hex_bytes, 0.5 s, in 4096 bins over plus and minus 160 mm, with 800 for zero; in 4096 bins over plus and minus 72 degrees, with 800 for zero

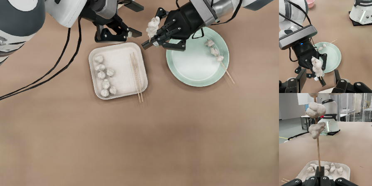R 58 756 270, -85 22 -48, -49 2 87, 3. L 24 597 265, 72 69 -2, -6 2 -100, 52. Camera 858, 5 98 19, 100 -5 0

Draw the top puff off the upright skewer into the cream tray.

7FB8038037FB7FD7F9FFB7FA7FE8907FC7FD7FE693
